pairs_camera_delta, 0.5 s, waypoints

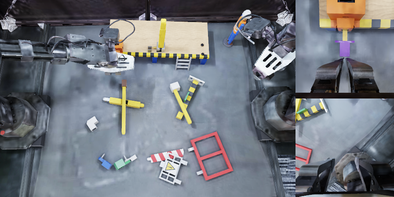R 336 -79 633, 0 31 95, 76 -62 20, 39. L -120 -106 811, 2 3 100, 100 2 -2, 2. Camera 787, 0 -31 -95

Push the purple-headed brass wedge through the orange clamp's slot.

R: grip=+1 | L: position x=+1 y=-7 z=+0 rotation rx=+0.0 ry=+0.2 rz=+0.1 grip=-1
